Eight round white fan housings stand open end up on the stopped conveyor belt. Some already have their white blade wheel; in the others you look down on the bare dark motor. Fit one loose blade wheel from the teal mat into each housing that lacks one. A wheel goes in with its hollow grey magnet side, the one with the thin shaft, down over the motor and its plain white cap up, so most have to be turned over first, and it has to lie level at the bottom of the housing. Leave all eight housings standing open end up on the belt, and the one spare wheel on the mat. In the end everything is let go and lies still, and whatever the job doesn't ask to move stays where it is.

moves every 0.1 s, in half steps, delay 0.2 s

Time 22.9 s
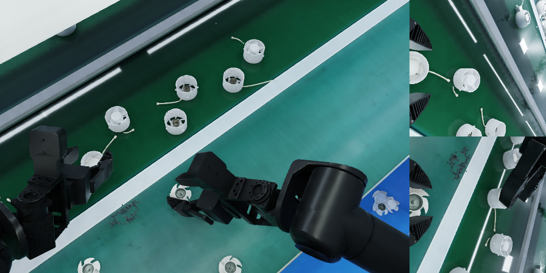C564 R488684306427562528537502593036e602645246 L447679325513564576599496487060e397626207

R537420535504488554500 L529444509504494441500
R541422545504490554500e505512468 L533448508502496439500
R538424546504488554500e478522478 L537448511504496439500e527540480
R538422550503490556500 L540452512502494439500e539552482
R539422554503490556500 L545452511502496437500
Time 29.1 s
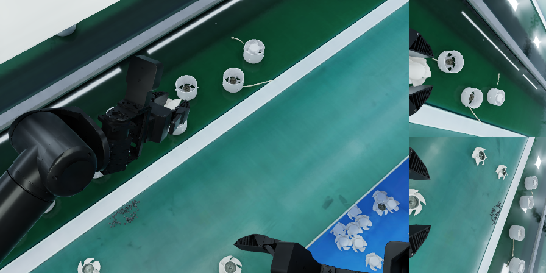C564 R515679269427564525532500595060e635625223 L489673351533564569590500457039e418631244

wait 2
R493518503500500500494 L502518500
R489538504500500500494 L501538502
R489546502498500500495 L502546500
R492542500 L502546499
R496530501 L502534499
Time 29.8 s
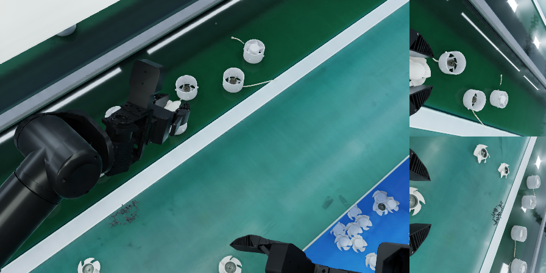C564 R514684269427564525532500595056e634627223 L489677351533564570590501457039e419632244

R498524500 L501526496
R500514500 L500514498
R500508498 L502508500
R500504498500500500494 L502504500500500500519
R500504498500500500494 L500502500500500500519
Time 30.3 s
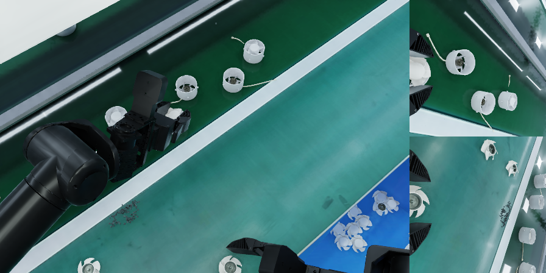C564 R513690270427564524532500595055e632630222 L489683351532564569590501457039e420634243

R500504498500500500488 L500502500500500500514
R500504498500500500488 L500502500500500500505
R500502498498500500488
R501502496498500500488
R500502498500500500488
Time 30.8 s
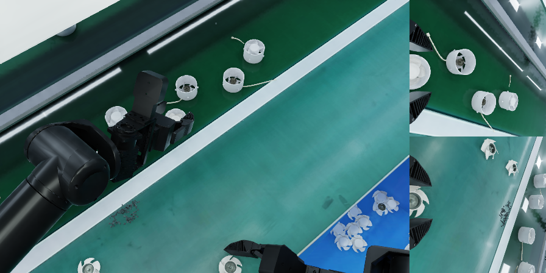C564 R513690270427564525532500595042e632630222 L489684351532564569590501457056e420634243

R500502500500502500488
R500502500500502500494
R500502498500500500494
R500502498500500500494
R500502498500500500504
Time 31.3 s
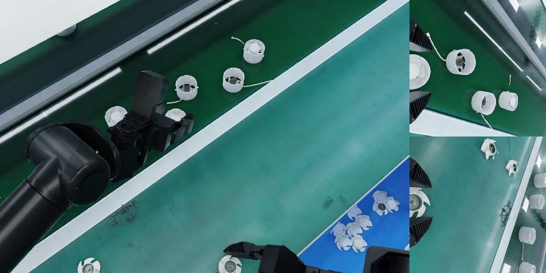C564 R513690270427564525532500595039e632629222 L489684351532564569590501457056e420634243

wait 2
R501482502 L499478498500500500505
R500462508 L497456495500500500505
R498430536502496519500 L493440496500496475500
R496412559503492538500 L491438496497492450500
R506420578504494542500 L480450487493488443500
R506424581502492544500 L482450481494488439500
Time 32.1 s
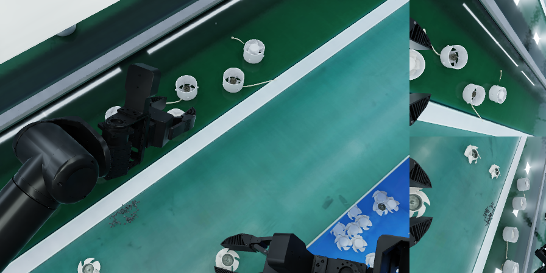C564 R511679273420556522529504596039e633627224 L490675350540561569590488458060e417634240

R504426589504492546500 L480448481494488439500
R500426597503494548500e457556506 L478452478492488439500e499530436
R498430598501494548500e439570514 L481450477494488439500e507534436
R499428602503494548500 L483452475492486437500
R494430603503494548500 L486454474492488439500
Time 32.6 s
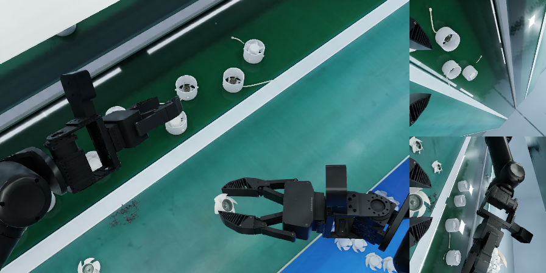C564 R510658293402515513515512598039e629631226 L487662345562535570571438468060e413639225

R492432605503494548500 L486454474492490439500
R486432602503494548500 L488452473492488437500
R483436601501494548500 L488452473494488439500
R475446591503494542500e372522573 L497454470494490439500
R469456581502494537500e376504574 L500452473494488439500e561538449
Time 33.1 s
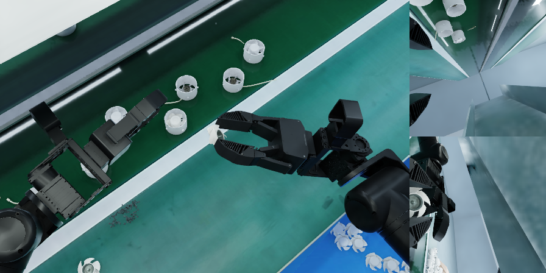C564 R507639317405470505500514599039e606645239 L484649338566502576526406479060e418646211

R471476553500498527500 L513460480492490445500e570538457
R473494529501500515500 L520466486493492451500
R485502511498498508500 L516476493498494467500
R496500507 L513488497499496479500
L506494501498498489500
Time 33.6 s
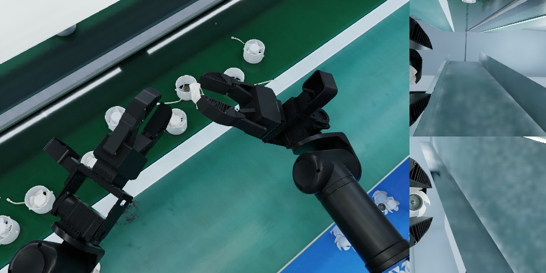C564 R500631330415447500493512599039e582647252 L487639333553476581480403485060e432654201

Re511494507 L504498499
Re511494507
hold
hold
hold
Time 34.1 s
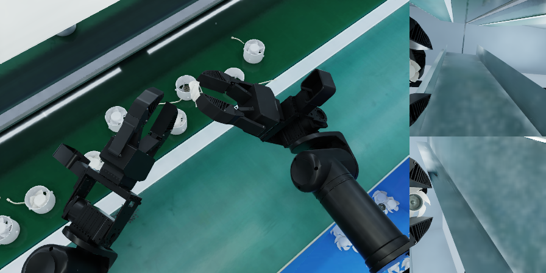C564 R500631331416446500492512599039e582646254 L488638333550473582473405486060e436656200

hold
L518492502500500500494
L536488504500500500494
L546486505502502500495
L542486506
L530488505
L522490503e489498512
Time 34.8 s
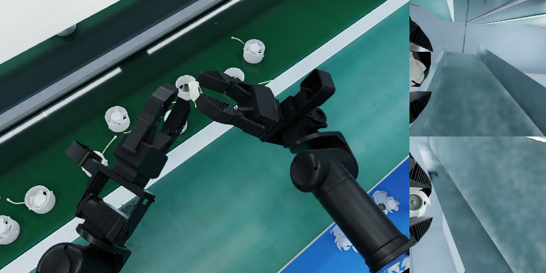C564 R500631331416446500492512599039e582646254 L495636334550473582473405485055e439657201

L512494503e479494511
L511496498
L504498499500500500494
L502498500500500500494
L502500500500500500488e488496506
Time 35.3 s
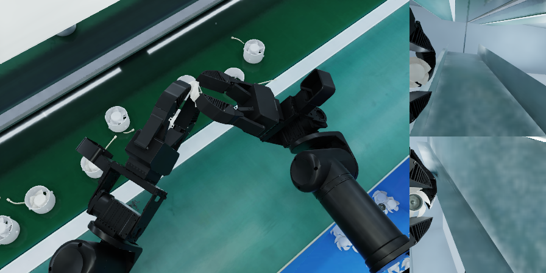C564 R500631331416446500492512599039e582646254 L499635334550473582473405485054e439657203

L502500500500500500488e488496506
L500498500500500502488
L500498500500500500488
L500500500502500500488
L500500500502500500488
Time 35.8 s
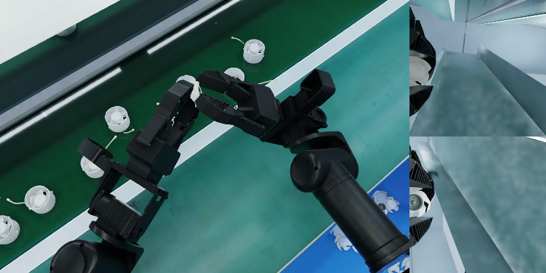C564 R500631331416446500492512599039e582646254 L499634334550473582473405486039e438656203

L500500500500500502494
L500500500500502502494
L500500500500502502494
L500502500500500500504
hold
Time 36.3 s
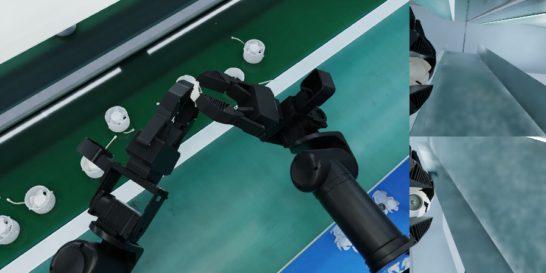C564 R500631331416446500492512599039e582646254 L499634334550473582473405485037e438656203

hold
R500500500500500500523
R500498498500500500523
R521496499500500500518 L482510506
R541496501500500500507 L464520512
R570506498494516488500 L461532528502504527500
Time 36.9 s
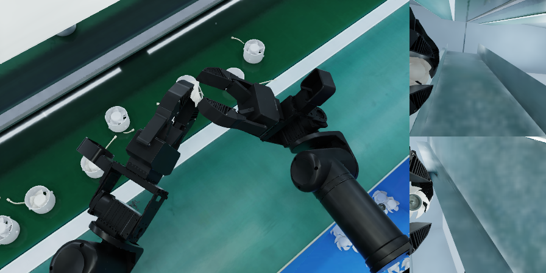C564 R501631331416446500492512599057e584646252 L499635334550473582472405485037e437656204

R588514492489530477500 L470536538507508551500
R602524479486536470500e646488405 L474532549511508560500
R599524474485536470500e636470401 L484536552508510563500
R598528470485536470500 L494536552508510563500
R598530470485536470500 L495532554510510564500
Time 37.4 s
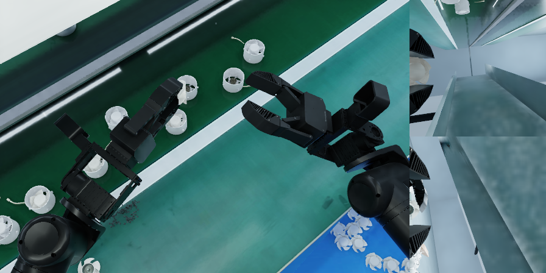C564 R522634331411462525519520596061e608644238 L493644342562490578506402482037e426650214

R598534468483536469500 L500534553508512563500
R598534470483536469500 L497532555508510563500
R596536469485536470500e571412426 L500532553508510563500
R596536469485536470500e556408435 L504532552508512561500
R598538470483538469500 L504532554508510561500
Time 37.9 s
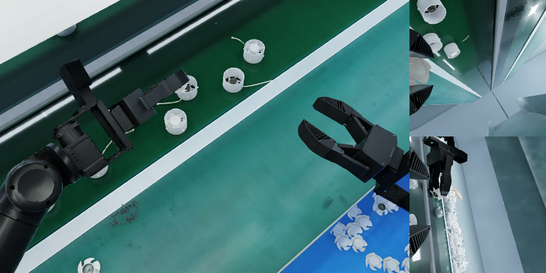C564 R549642326420494560558522579061e635625216 L493655355565524572558423473037e420640233

R595538471483538469500 L506532553508510563500e530462575
R594538469482536471500 L509532549508512561500
R595538471483536469500 L508532551509510560500
R588530475486534472500 L506532545508510555500
R579520479487530476500e486496437 L508528535505510548500
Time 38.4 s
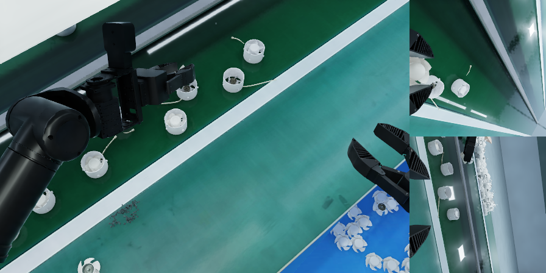C564 R576652320450524583586511549061e645604202 L494666368549553569587469462037e425630251

R555514486491520486500e488502456 L501522523504506536500
R534504494496512491500 L501514513503502521500
R515504495497506495500 L497508505502500511500
R503502497
hold
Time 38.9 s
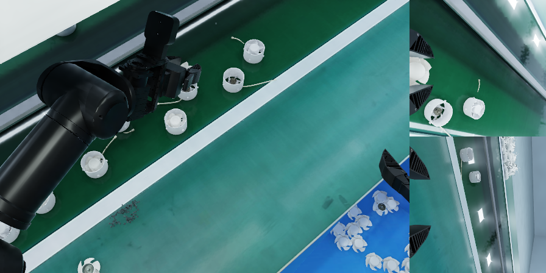C564 R591657317472537588595500530061e643602191 L495673374534564569590499456037e432623261

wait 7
L500520500
L500538500
L503548497
L505544497
L504532499
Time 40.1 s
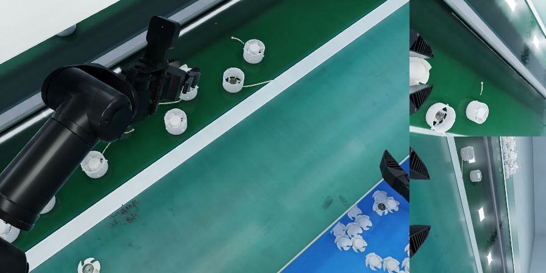C564 R591657316472538588595500530061e643602191 L494677375533564569590501456037e433624261

L505524497
L502514499
L503510497
L502504499500500498520
L504504499500500500520
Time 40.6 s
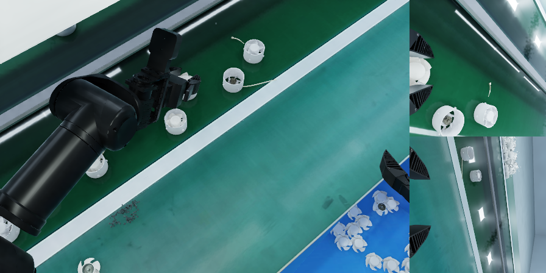C564 R591657316472538588595500530061e643602191 L494683375533564569590501456037e435626260

L502502499500502500515
L502502499498502500506
hold
hold
L504498499
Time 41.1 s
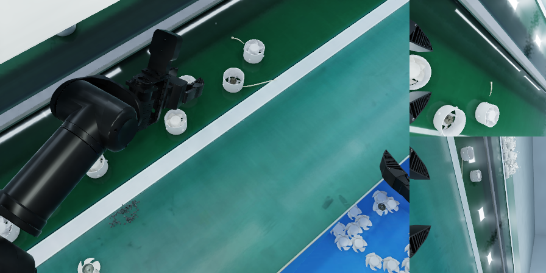C564 R591657316472538588595500530061e643602191 L494684375533565569590501456056e435626260

L504498499
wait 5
L498484489500500498505
L492468480500500498505
L471460450502490500500
L459460421502482500500
L459472396500482500500
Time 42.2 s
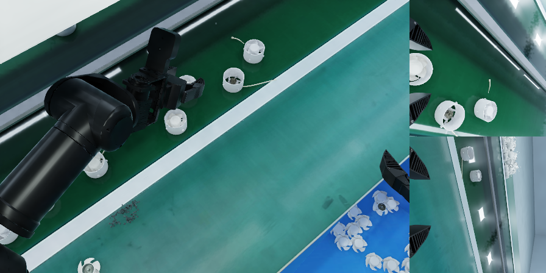C564 R591657316472538588595500530061e643602191 L494679371533565569590500457060e431627257

L454478389500482500500
L453486384500480498500e453542403
L451492384500478498500e461540396
L454498382500480500500
L451498384500480500500
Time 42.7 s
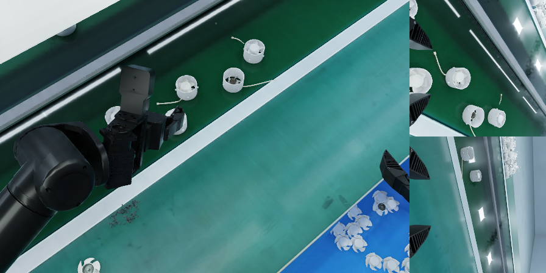C564 R591657316472538588595500530061e643602191 L481673345519564574597501475061e416634237

L451502384500480498500
L452504382500478500500
L452508380498478500500e466486389
L454508380498480500500e469474388
L448512381498478501500
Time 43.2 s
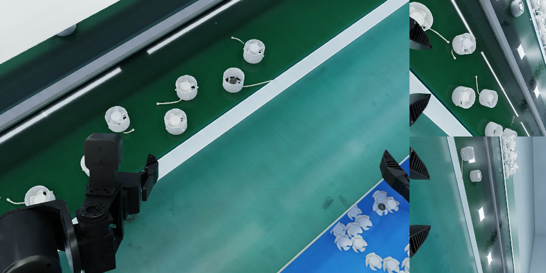C564 R591657316472538588595500530061e643602191 L468672315503564577600500495061e405635211

L452514380498480500500
L454516380498480500500
L455520378496480501500
L460524390496482499500
L466526402496484499500e490442446
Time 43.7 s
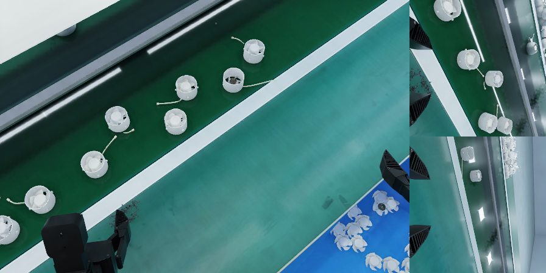C564 R591657316472538588595500530061e643602191 L455674286488563577599500515061e397622186

L475526430496488501500e501470459
L486524456496492501500
L492512482
L498506491
hold
